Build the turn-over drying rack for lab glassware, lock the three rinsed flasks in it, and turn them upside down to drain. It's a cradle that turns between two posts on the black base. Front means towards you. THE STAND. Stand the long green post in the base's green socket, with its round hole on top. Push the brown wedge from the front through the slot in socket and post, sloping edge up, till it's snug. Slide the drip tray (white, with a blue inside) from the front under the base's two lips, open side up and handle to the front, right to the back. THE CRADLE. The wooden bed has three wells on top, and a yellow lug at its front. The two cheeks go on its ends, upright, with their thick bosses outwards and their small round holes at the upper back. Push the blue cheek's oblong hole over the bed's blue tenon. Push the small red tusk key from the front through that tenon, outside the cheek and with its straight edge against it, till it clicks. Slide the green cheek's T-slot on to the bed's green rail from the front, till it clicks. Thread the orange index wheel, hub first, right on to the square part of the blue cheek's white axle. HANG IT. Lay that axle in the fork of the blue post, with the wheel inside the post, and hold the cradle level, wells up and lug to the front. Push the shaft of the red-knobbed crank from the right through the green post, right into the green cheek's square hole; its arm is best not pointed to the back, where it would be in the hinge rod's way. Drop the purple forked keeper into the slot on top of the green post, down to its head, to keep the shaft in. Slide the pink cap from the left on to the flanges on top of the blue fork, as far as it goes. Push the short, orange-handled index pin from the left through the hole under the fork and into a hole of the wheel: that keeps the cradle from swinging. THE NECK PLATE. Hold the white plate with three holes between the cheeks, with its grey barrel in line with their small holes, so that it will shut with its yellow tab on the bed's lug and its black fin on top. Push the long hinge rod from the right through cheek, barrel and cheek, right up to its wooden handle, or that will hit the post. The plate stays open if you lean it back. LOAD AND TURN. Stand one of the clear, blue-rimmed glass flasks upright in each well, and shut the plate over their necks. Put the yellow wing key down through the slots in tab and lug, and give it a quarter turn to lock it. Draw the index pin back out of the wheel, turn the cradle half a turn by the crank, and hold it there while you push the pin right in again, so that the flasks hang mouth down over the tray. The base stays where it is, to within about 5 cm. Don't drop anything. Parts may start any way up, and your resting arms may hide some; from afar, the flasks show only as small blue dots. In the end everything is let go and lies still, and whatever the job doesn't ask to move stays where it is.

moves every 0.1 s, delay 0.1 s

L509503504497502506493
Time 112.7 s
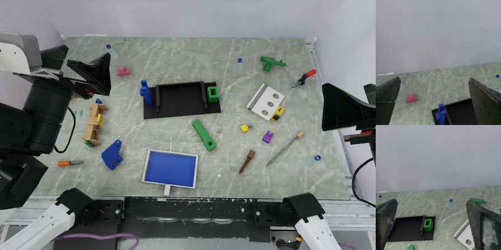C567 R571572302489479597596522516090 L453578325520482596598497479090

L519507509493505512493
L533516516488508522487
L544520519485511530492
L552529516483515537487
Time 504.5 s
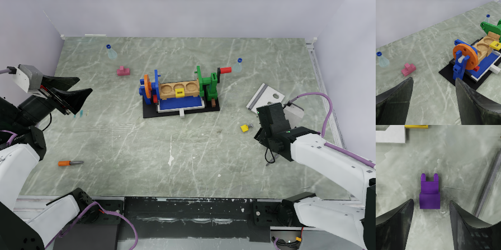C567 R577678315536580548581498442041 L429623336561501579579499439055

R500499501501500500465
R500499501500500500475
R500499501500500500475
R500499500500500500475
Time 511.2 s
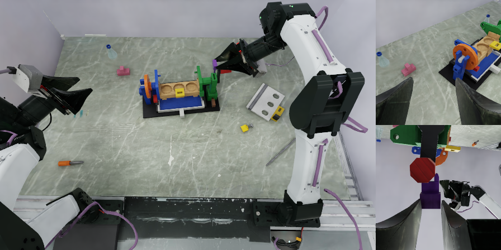C567 R526634360424564493514506401025 L429623336561501579579499439055

R499500497
R500501497
R500502497
R500502497
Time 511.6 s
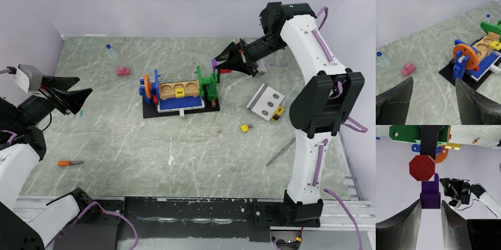C567 R526633360423563493514506401025 L429623336561501579579499439055

R500501497
R500501497
R500501498
R501504500
R501506502
R501506502
R502506502498500499490
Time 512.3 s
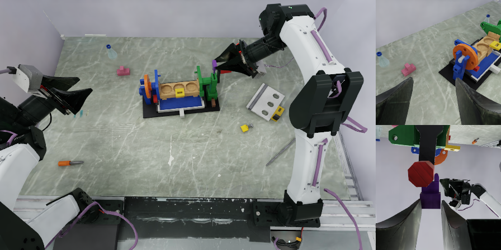C567 R526635360423563492514504401025 L429623336561501579579499439055

R502505501
R502502501499500499490
R503503501499499499490
R503505501498499499490
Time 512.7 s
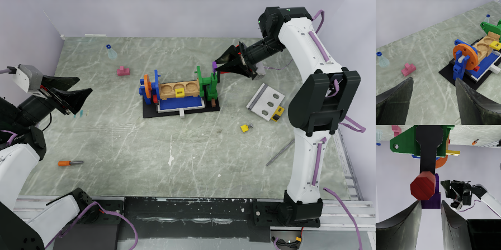C567 R526637361423563491513502401025 L429623336561501579579499439055

R503503501
R502499499
R501494499
R500492499
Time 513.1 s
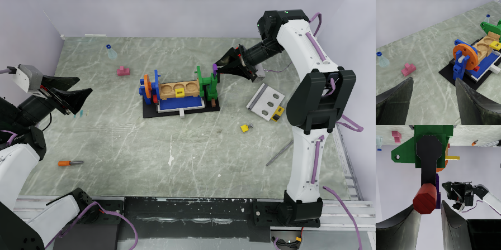C567 R527640361423563489513498401025 L429623336561501579579499439055

R500492499
R500493499
R500494498
R500494498
R500494498
R500494498
R500494498
R500494499
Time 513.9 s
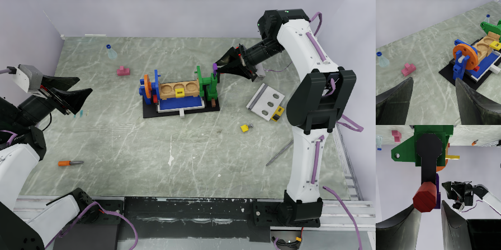C567 R527640361423563489513499401025 L429623336561501579579499439055

R500494499
R500496500
hold
hold
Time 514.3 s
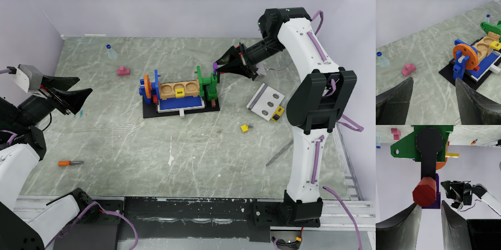C567 R527639361423563489514500401025 L429623336561501579579499439055

hold
R500502500500501500490
R500505500
R500507500499502501490
R500506500
hold
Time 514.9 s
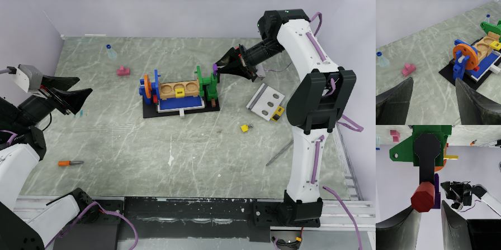C567 R527640360423563488514498401025 L429623336561501579579499439055

R500496502
R500495501
R500494501
R500494500
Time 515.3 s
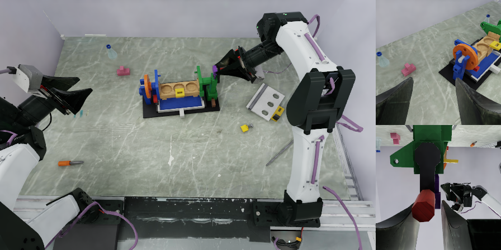C567 R527642361423563488514498401025 L429623336561501579579499439055

R500493500
R500493500
R500493500
R500493499
R500493500
R500493500
R500493499
R500493499
R500493499
R500493500
R500493500
R500493500
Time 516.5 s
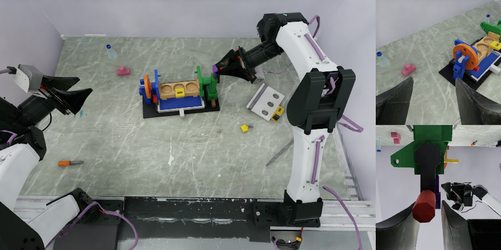C567 R527642361423563489513498401025 L429623336561501579579499439055

R500493499
R500493499
R500493499
R500493500
R500493499
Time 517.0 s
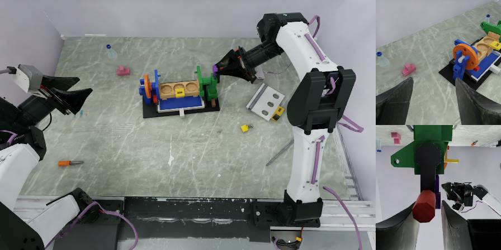C567 R527642361423563489513498401025 L429623336561501579579499439055

R500493499
R500493499
R500496500
R500499500
R500502501500501500490
R500504501
R500506502
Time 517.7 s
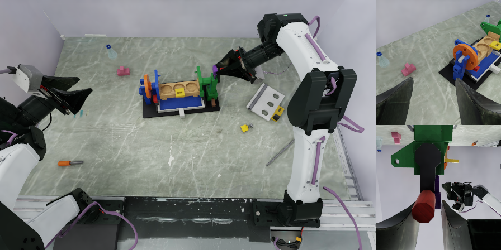C567 R527642361423562489513498401025 L429623336561501579579499439055

R500508501
R500508501
R499507500
R499506500
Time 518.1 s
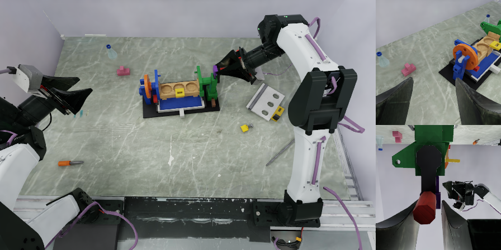C567 R527643361422561490512498401025 L429623336561501579579499439055

R499505500
R499505500
R499505500
R499505500
R499505500
R499505500
R499504500
R499503500
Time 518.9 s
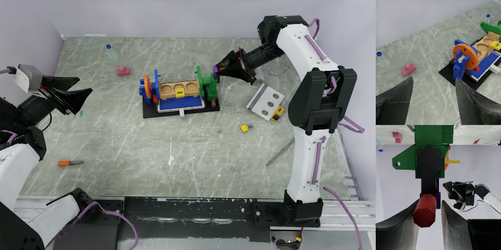C567 R527643361422561489512498401025 L429623336561501579579499439055

R500503500
R500502500
R500502500
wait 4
R501504500
R500508500500500500490
R500507500
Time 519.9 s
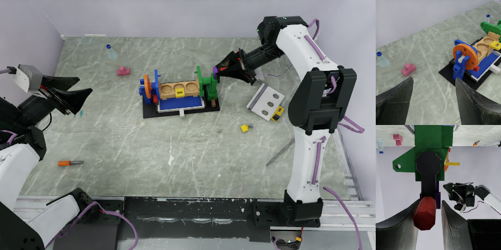C567 R528644361422562489511497401025 L429623336561501579579499439055

R500506501
R500506501
R499506500501500501490
R499508500
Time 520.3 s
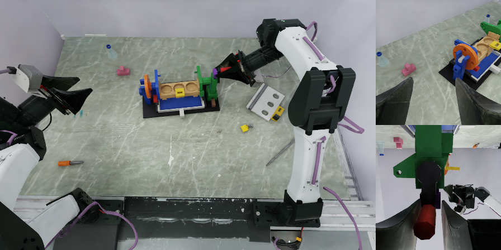C567 R528647361422562490511497401025 L429623336561501579579499439055

R499507500
R500504501
R500504500
R500504500
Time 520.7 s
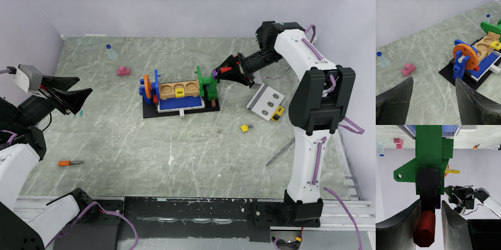C567 R527648361422562490511498401025 L429623336561501579579499439055

R499504500
R499504500
R500504500
R500504500
R500504500
R500504500
R500504500
R500504500
R499504499
R500504499
R500504500
R500504500
R500504500
R500504500
R500504500
R500504500
R499504500
R499504499
R500504499
R500504500
R500504500
R500504500
R500504500
R500504500 L502506505496498501500
R500504500 L504512511492495501500
R500504500500499500540 L506524527483487504492
R500503500500499500540 L506532541476480508492
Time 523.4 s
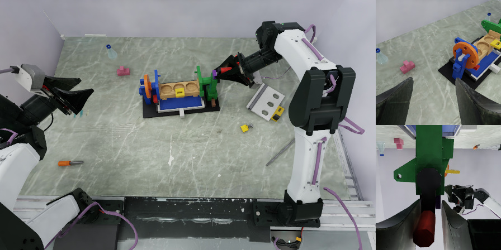C567 R527648361422562490511499401026 L430625338560504580580497440054

R501490500500499500540 L503544554469472510489
R502477501500499500508 L497555559463466511494
R503470501 L491562560461463513492
R504469500498499500500 L488561559461461514495
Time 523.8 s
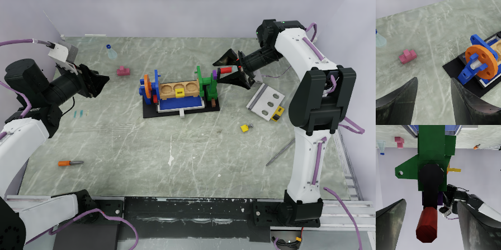C567 R527645362422562492511501401067 L437635354544531584590489457042

R506473495502499501500 L486555554466463513493
R510476493506498502500 L486550548469465512500
R519477495520496503500 L483544537476471510500
R527468498533495505500 L482538530480475508500
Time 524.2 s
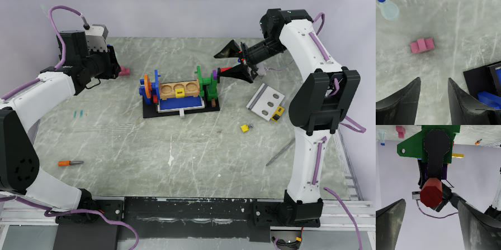C567 R528639362422562493512504401068 L438652373514562577599493488035

R532463501547493505500 L485529522489482506500
R534461505555492505500 L490520522496487503500
R532468506559490503500 L496514517499492502500
R531475506559489501500 L500508515501495501500
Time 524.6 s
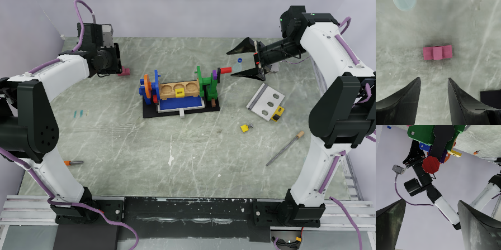C567 R538632360421561511515535408068 L434663381498573569600498505035

R530479505560489499500 L502501512502497501500
R530479504561489496500 L503496509503498500500
R530478502562489494500 L503493508503499500500
R530476502563489491500 L503493508504499500500
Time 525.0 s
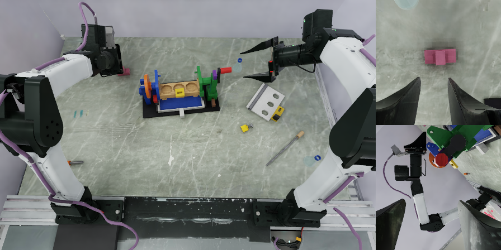C567 R547630359422554532522572434068 L433666382496574568600499507035

R530478500563489488500 L503493508503499500500
R530480498562490485500 L503493508503499500500
R529482496561491483500 L503493508503499500500
R529482495561491480500 L503493508503499500500
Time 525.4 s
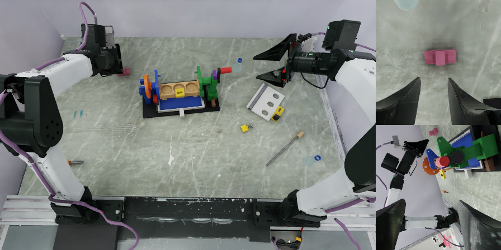C567 R556628356425543551535590475068 L433666382496573568600499507035

R527481493561492478500 L503494507503499500500
R527482492560493476500 L503495506
R525482490559494473500 L503497504
R525482489559495471500 L503497505
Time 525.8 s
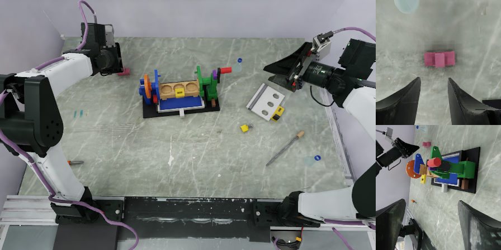C567 R564628350430530565552584517068 L433665383496573568600499507035

R523483488557496469500 L503497504
R522483486555496468500 L503497505
R519484487550497469500 L502497505
R517484488547498470500 L502497505
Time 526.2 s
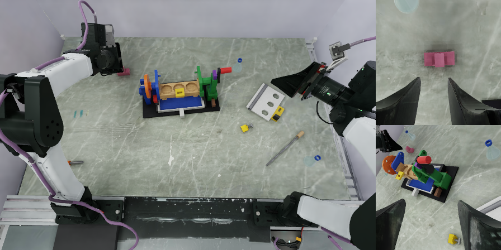C567 R570627344435516574569554548068 L433665383496573568600499507035

R513485490540499473500 L502497505
R511486491535499476500 L503497505
R508484494529499481500 L502497505
R507484495524499484500 L502497504
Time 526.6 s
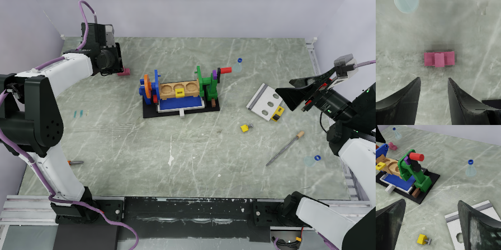C567 R573626339438506578577520560068 L434665383496573568600499508035

R505486498517499489500 L502496505
R504488500512500492500 L502496505
R503491501509500494500 L502496505
R503494502507500495500 L502496505
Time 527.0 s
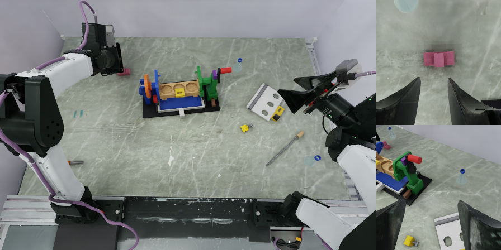C567 R574624337438502578578507562068 L434665383496573568600499508035

R503496502506500496500 L502496505
R503495502505500496500 L501497504
R503496502505500496500 L501498503
R503496502504500497500 L500499502
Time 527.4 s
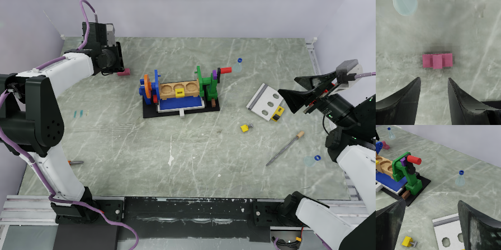C567 R574623337438501578578505562068 L434664384496572569600499508035

R503497502504500497500
R503496502504500497500
R503496502504500497500
R503496502504500497500
R503497502504500497500
R503497502504500497500
R503497502504500497500
R503497501503500497500
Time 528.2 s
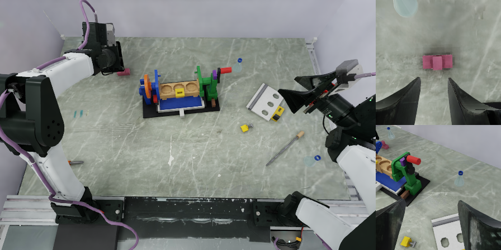C567 R574623337438501578578503562068 L434664384496572570600499508035

R503497501503500498500
R503498501503500498500
R502498501
R502498501
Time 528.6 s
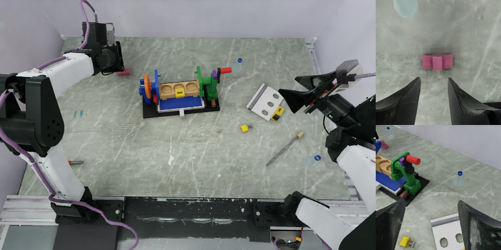C567 R574623337438501578578502562068 L434664384496572570600499508035

R502498501
R502498501
R502498501
R502498501
R502498501
R502498501 L500506503500499501500
R502499501 L501511506
R502499501 L501516508500498501500
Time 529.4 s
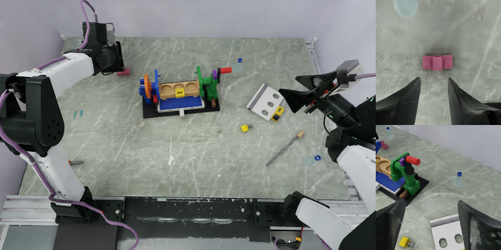C567 R574623337438500578578501562068 L434665385495571570600499508035

L501516507500497501500
L500512506500497501500
L499505505
L499502506
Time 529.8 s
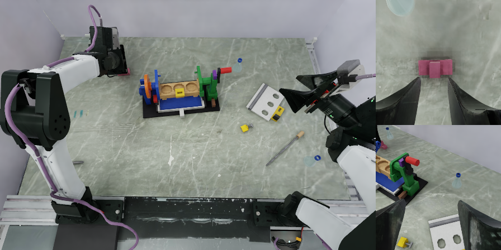C567 R574622337438500578578500562068 L435670386493572569600500510035

L499503505
L499505505501499501500
L499507504
L499508504
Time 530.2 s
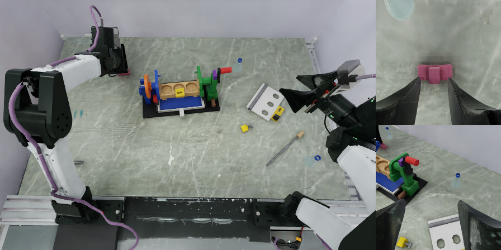C567 R575622337438500578578499562068 L435672388492572569599500511035

L499504503
L499501502
hold
L499498501
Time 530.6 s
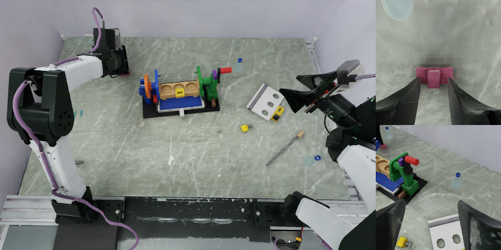C567 R575622338438500578578500562068 L435673388492572569599501511035

hold
hold
L500499500500499500466
L500499500500499500466
L500499500500499500477
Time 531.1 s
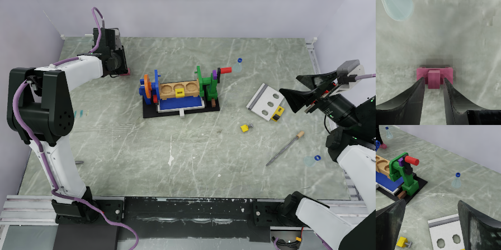C567 R575622338438500578578500562068 L435673389491571569599501511019

L500500499500500500488
L500500499500500500488
L500500499500500500488
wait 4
L501486498
L500472497
L501462496500501499490
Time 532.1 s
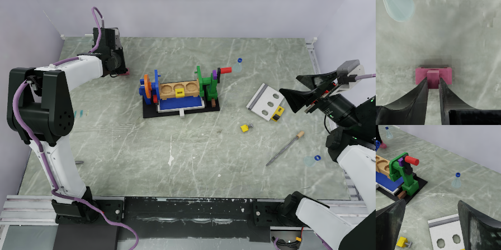C567 R575622338438500578578500562068 L435673389491571569599501512014

L501453495500502499490
L498453487495511501490
L495459479490520504490
L495471467485533506490
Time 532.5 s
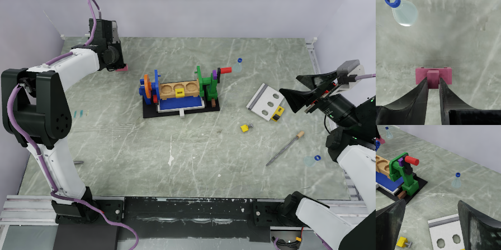C567 R575622338438500578578500562068 L435664389492572569600502509014

L496483456481541508490
L497489449480548507490
L502488447482552505490
L509483447486555500490
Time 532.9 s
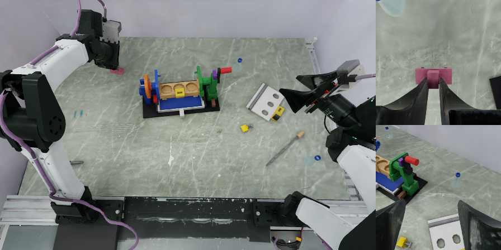C567 R575622338438500578578500562068 L434661380508582556597507476014

L512479447489556496490
L518474447494557491490
L522470448498557488490
L529466448502554484490
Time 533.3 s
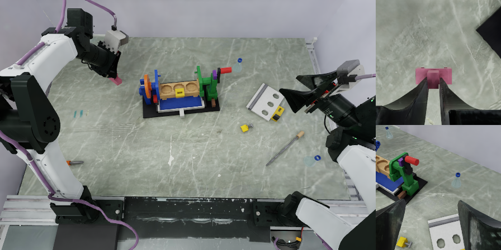C567 R575622338438500578578500562068 L435659369531588537575502433014

L533462451504551481490
L540460456506545479490
L545461459506539478490
L543468466504528481490
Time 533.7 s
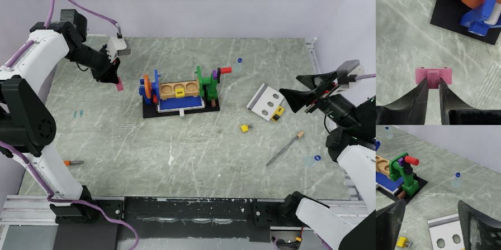C567 R575622338438500578578500562068 L442653359554582520539497408014

L539473473502520485490
L534477482502514489490
L529479488503511491490
L521481490502507492490
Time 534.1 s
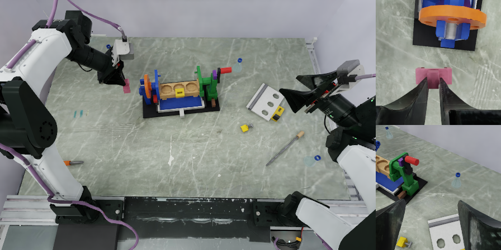C567 R575622338438500578578500562068 L450650355563577512521497402014

L514483489501505493490
L510484490501503493490
L509484490501503493490
L509484490501503493490
L509484489500503493490
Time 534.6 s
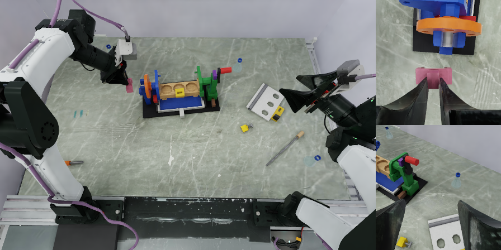C567 R575622338438500578578500562068 L452650355564576511519498402014

L509484489500503493490
L509484489500503493490
L509484489500503493490
L509484489500503493490
L509484489500503494490
L508485489500503494490
L506489490499502496490
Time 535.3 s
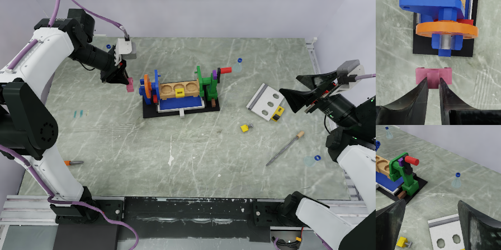C567 R575622338438500578578500562068 L453648355566575511518499402014

L505494492499502496490
L504497492498501497490
L504497493498501497490
L504497493498501497490
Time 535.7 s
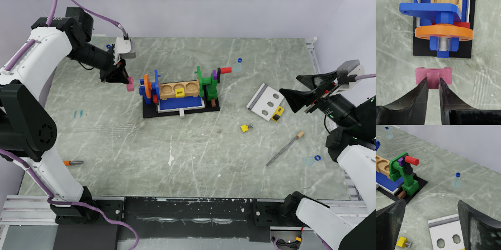C567 R575622338438500578578500562068 L453646354567574512517500401014

L504497493498501497490
L503497493498501497490
L503497493498501497490
L503498493498501497490
L503497493498501498490
L503498493498501498490
L503498493498501498490
L503498493498501498490
L503498493498501498490
L503498493498501498490
L503498493498501498490
L502498494
L502499496
L501500497
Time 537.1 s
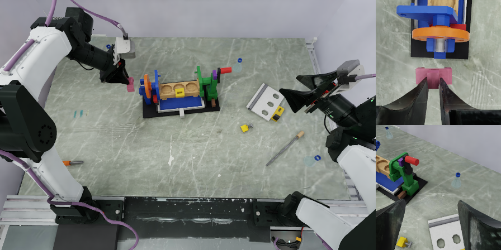C567 R575622338438500578578500562068 L454645353568573510517499401014

L501501498
L501501498
L501501498
hold
L503499499500501500490
L506497500501501500490
L508496499501502500490
L510496499
